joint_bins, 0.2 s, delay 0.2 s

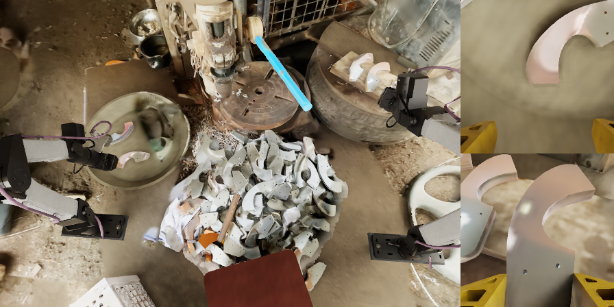R joints 12 99 64 -7 26 20, 465 -478 288, 74 -30 -60, -35 -93 3, 40. L joints 16 94 30 -13 6 25, 249 551 105, 25 -4 -97, -17 -99 0, 62. Camera -81 0 1021, 39 7 -92, 7 -100 -4

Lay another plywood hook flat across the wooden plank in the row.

127 131 130 129 126 127 0 127 134 127 136 127 127 167
